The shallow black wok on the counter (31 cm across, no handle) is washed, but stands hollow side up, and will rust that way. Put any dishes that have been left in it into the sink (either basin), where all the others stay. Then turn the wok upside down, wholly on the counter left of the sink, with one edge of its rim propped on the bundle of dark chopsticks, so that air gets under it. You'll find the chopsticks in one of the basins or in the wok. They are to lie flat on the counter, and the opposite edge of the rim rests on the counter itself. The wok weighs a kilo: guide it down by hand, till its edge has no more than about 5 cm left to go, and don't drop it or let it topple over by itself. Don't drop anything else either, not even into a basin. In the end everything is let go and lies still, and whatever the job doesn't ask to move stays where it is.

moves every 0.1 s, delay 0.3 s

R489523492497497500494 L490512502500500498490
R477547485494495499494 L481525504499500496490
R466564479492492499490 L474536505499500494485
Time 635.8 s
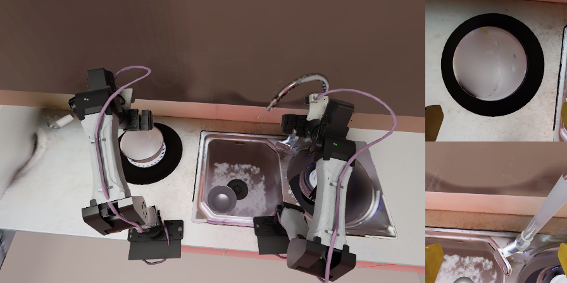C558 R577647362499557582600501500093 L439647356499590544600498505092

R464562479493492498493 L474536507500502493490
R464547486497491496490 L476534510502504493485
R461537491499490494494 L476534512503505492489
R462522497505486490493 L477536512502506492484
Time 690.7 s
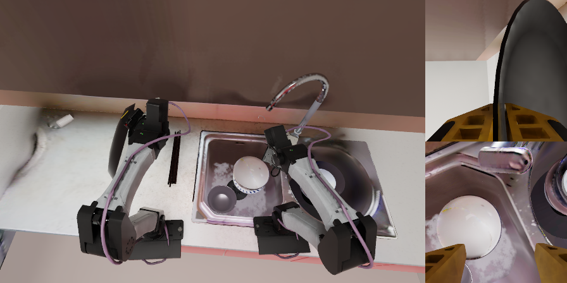C558 R567691345524587543588499453056 L429652367426532559535593495006

L501495500
L500496500
L501498500
hold
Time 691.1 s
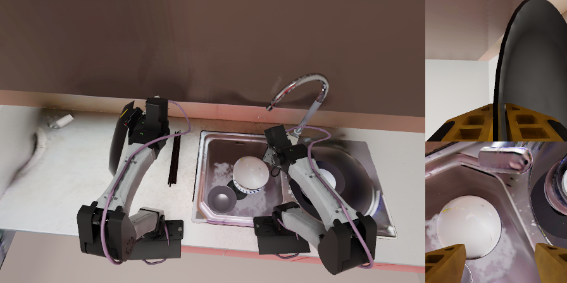C558 R567691345524587543588499453056 L429651367426530560536593498006

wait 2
L500503501
L501507501
L501507501
L501511500
L500516499
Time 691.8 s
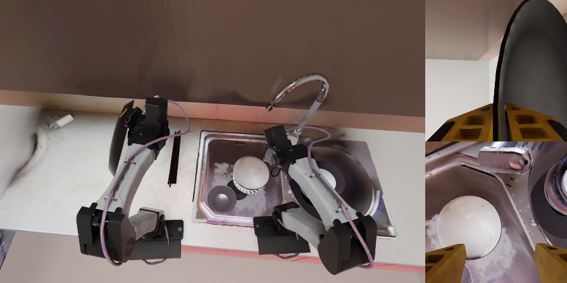C558 R567691345524587543588499453056 L429650367426529560536593499006

L501517499497501500494
L501518500497501500494
L501516500
L501517500
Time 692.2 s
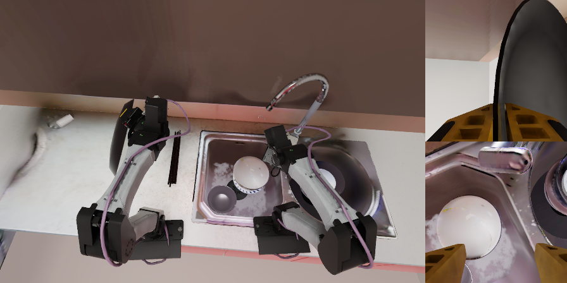C558 R567691345524587543588499453056 L429651367426529560536593500006

L501516500
L501514500
L501511500
L501511501
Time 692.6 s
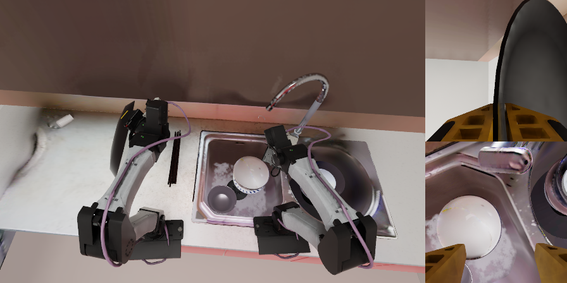C558 R567691345524587543588499453056 L429653367426529560536593499006

L501510500
L501511500
L502510500497501500494
L501507500
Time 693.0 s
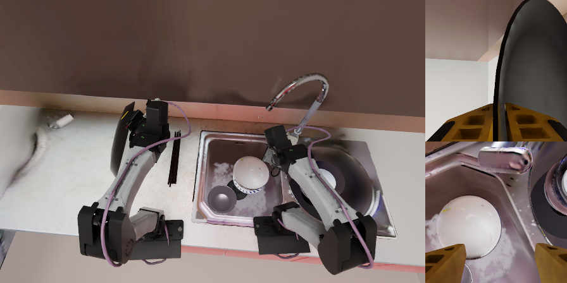C558 R567691345524587543588499453056 L429653367426529560536593500006

L501506500
L501506500
L501506500
L501505500
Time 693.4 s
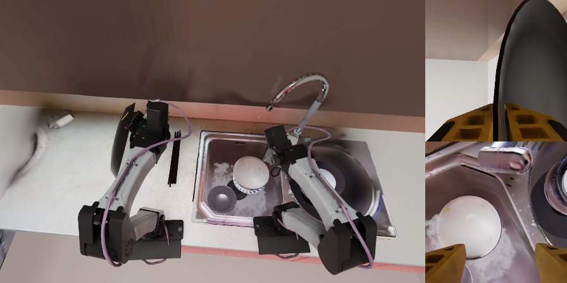C558 R567691345524587543588499453056 L429654367426529560536593499006

L501505500
L501505500
L501505500
L501505500
L501505500
L500505500
L500505500
L501505500
L501505500
L501505500
L500505500
L501505500
L500504500
L507506500498500499508
L514508499498500498500
L526516498498501496500
L535522498497501493500
L527518498498501493500
L527522498498501492508
L530526497500501489500
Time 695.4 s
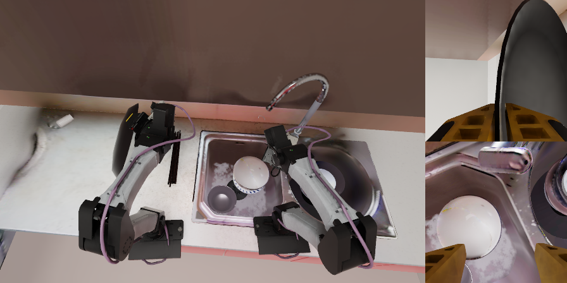C558 R567691345524587543588499453056 L436658367425529559535594498007

L534530499498502489500
L537537499498503489508
L536540498498502488500
L533540498499502488508
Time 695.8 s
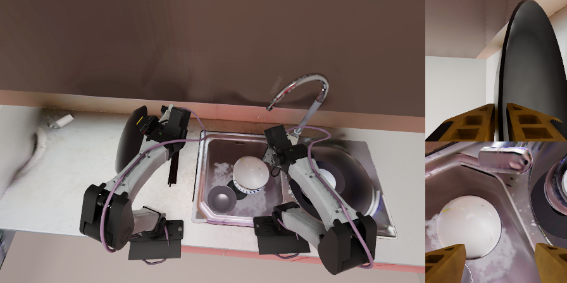C558 R567691345524587543588499453056 L442661366423528558534594500009

L533544499498502486500
L532548498499501485508
L528547498499500484500
L527552498498500483508
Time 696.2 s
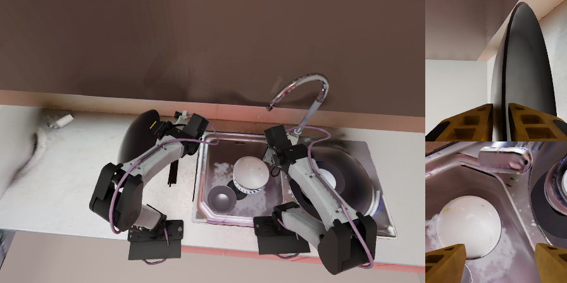C558 R567691345524587543588499453056 L451668366423525559530595499012

L526554497499498482500
L523552497499498481508
L522556496498497482500
L520559495498496481508
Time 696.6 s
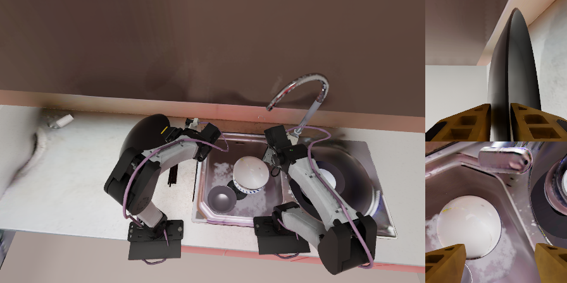C558 R567691345524587543588499453056 L459677366425523562528596498016

L516554495498496481500
L514554495497495481508
L512550495498495481500
L511551494498495481508
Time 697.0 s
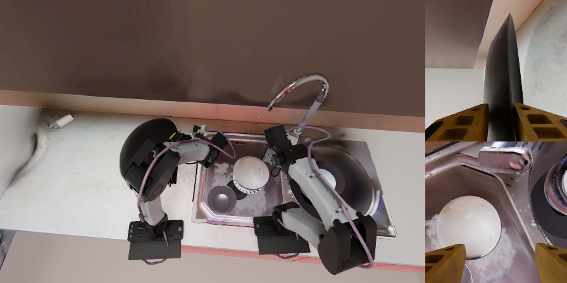C558 R567691345524587543588499453056 L466690367426522564527596497020

L509543494497495482500
L506539494497495483514
L504536493496495485509
L502531493496496490500
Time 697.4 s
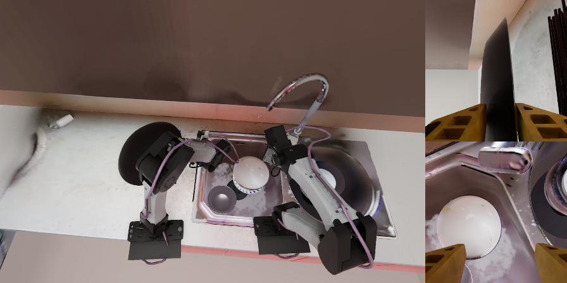C558 R567691345524587543588499453056 L468697367427524564530595498023

L499521493496497497500
L497512493496498500500
L496511493496498501500
L496511493496498501500
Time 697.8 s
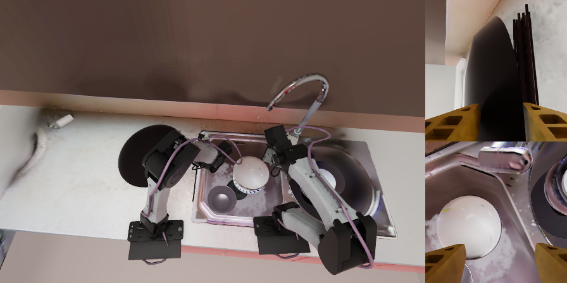C558 R567691345524587543588499453056 L471707367430535562545589500033

L497513493496498501500
L497513493496498502500
L497510494497498502500
L496506495497499502500
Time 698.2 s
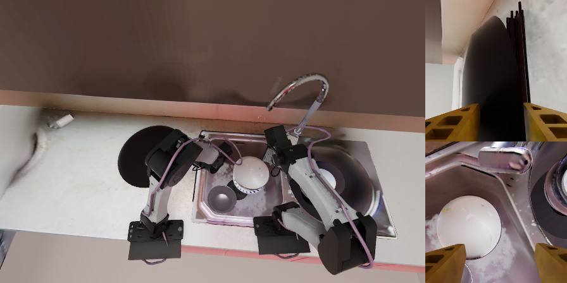C558 R567691345524587543588499453056 L471709367429536561545589500033

L496504495496499502500
L496504494496499502500
L495504493495499503500
L494504493494499503500
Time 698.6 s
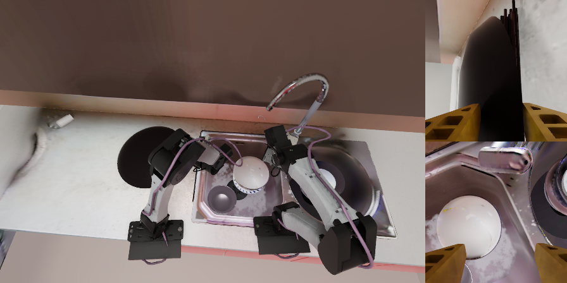C558 R567691345524587543588499453056 L471710367429535562546589502032

L495504493494499504500
L495504493494499504500
L495504494494500504500
L495503494495500503500
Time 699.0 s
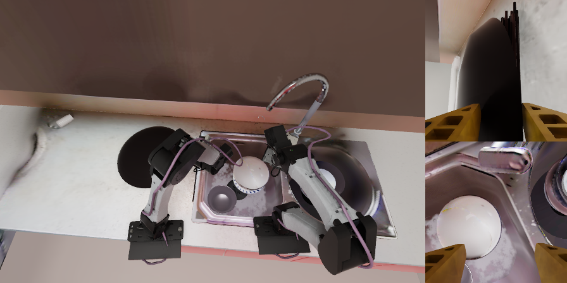C558 R567691345524587543588499453056 L471710367429535561547588503032

L496503495496500502500
L497503496496500501500
L498503497497500501500
L498503497
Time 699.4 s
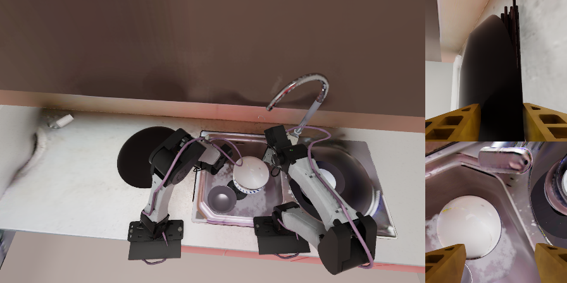C558 R567691345524587543588499453056 L471710366428535560545590501032

L498503498
L499503498
L499503499
L499503499
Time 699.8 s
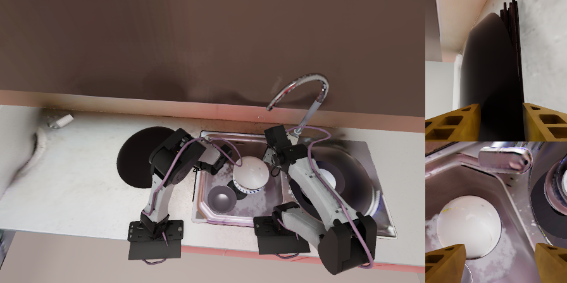C558 R567691345524587543588499453056 L470711366428535560544590499032

L500503499
L500502499
L501502500
hold
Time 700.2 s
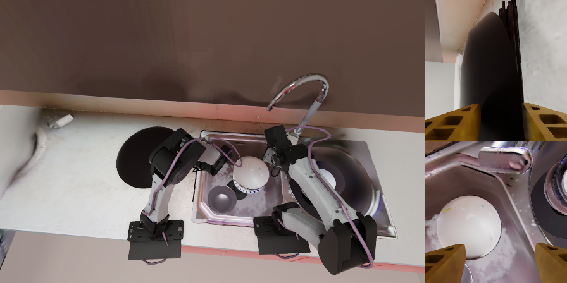C558 R567691345524587543588499453056 L470711365428535559543590498032

L507503500
L513504500
L524500499500500499506
L532495499501499498506
L534477500503500490515
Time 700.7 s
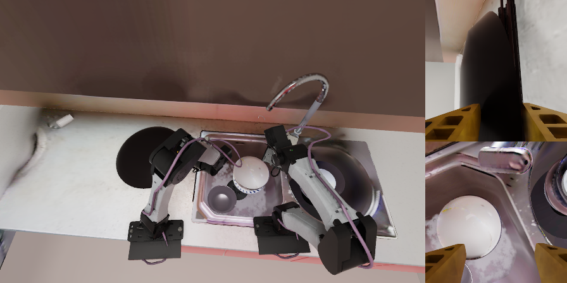C558 R567691345524587543588499453056 L471712365428535559542591497032

L532465499504501483512
L520451499504502478517
L516440502506503474511
L512435504506504473516
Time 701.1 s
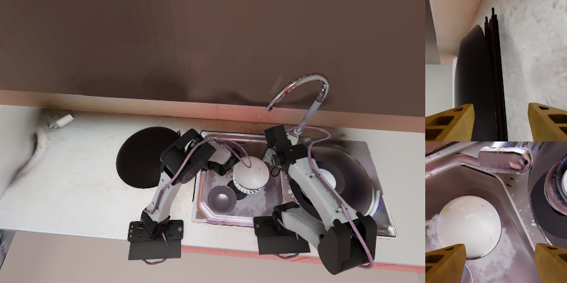C558 R567691345524587543588499453056 L480711364430540559546588495049

L508439504505505474510
L506460504503504483505
L503478505502503491500
L504491505501502496500
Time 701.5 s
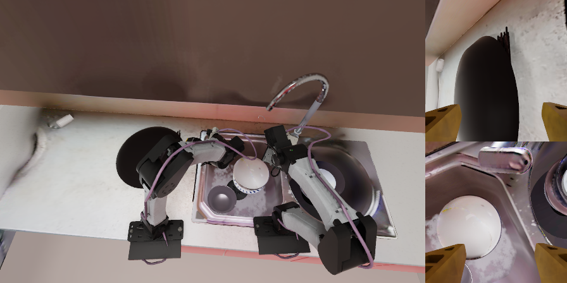C558 R567691345524587543588499453056 L484691364446555564570571497069

L504493505502501497500
L503491506504500497500
L503490506505500498500
L502490506505500498500
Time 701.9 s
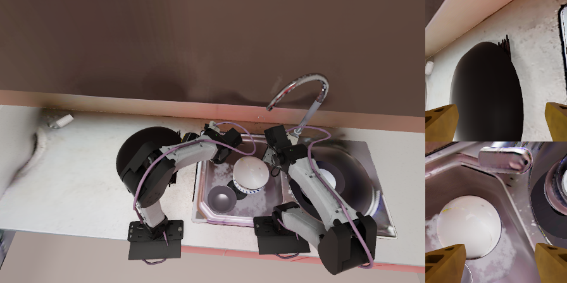C558 R567691345524587543588499453056 L485690364450559563573568494069

L502491505505500498500
L501491504504500499500
L500491503504499499500
L499492502
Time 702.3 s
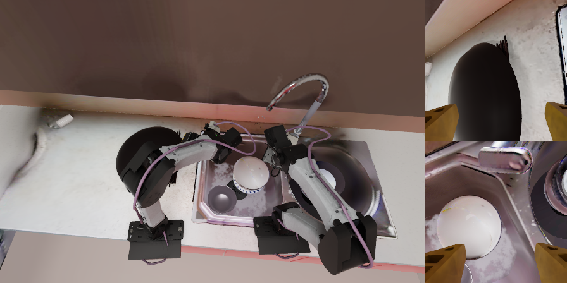C558 R567691345524587543588499453056 L485690364451559564574567495069

L500494502
L500496502
L501497501
hold
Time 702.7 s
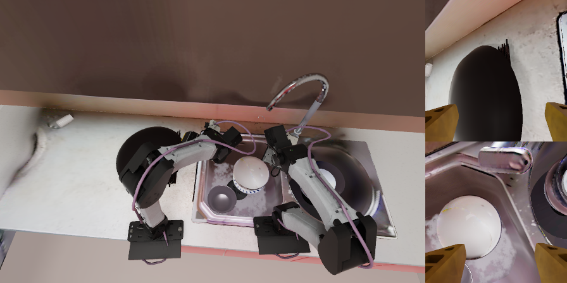C558 R567691345524587543588499453056 L485688365451558565574567496069

hold
hold
hold
hold
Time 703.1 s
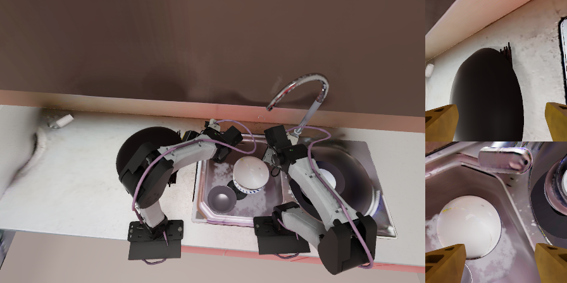C558 R567691345524587543588499453056 L485687365451557566574567498069

hold
hold
hold
hold
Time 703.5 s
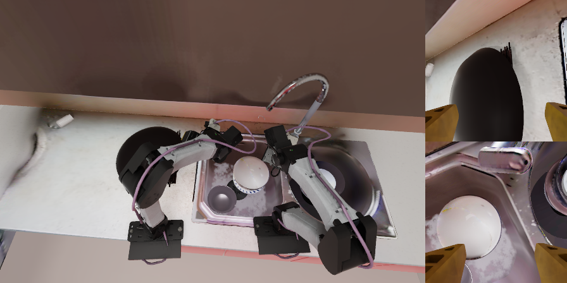C558 R567691345524587543588499453056 L485687365451557566574567498069

hold
hold
hold
hold
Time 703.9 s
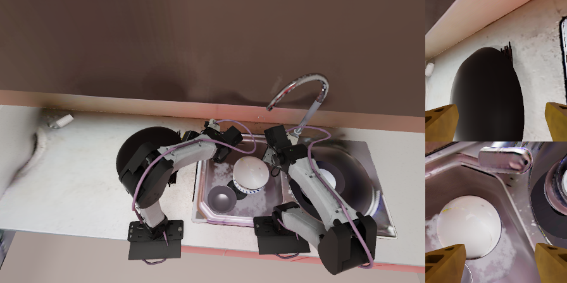C558 R567691345524587543588499453056 L485687365451557566574567498069

hold
hold
hold
hold
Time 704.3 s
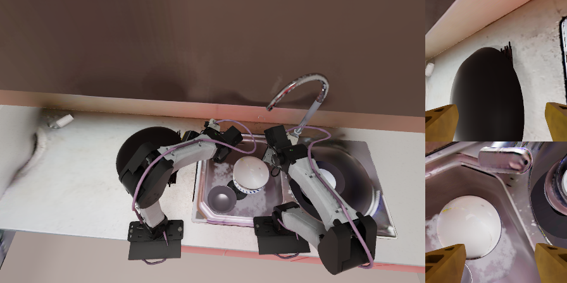C558 R567691345524587543588499453056 L485687365451557566574567498069

done
